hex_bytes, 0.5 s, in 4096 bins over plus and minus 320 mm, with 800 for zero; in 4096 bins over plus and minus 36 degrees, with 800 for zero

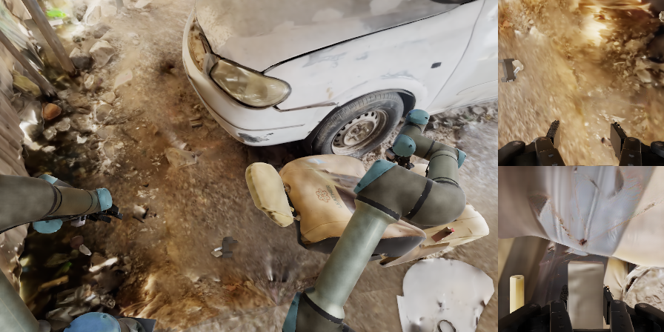R 681 973 764, 11 99 -5, -42 9 90, 37. L -566 1019 537, 40 91 8, -91 41 -8, 58. Camera 1171, 0 78 63, 100 0 0

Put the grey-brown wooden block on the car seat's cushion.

5AA67EBA37FA74E7E3FE7800800800800800800579
